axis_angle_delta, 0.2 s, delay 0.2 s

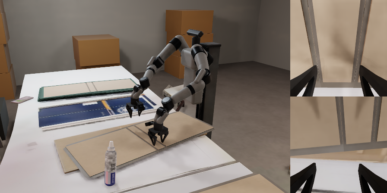R 505 117 86, 0 0 -100, 99 14 0, 61. L 465 428 34, 0 1 -100, -97 -26 -1, 61. Camera 1024 1688 829, -33 -88 -34, -94 35 0

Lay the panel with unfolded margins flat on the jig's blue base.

right position: 0.0 0.0 0.0; rotation: 0.15 -0.53 -0.83 0.1; gripper: 6.2
left position: 0.2 -0.5 -1.6; rotation: -0.83 -0.45 -0.34 0.6; gripper: 6.2
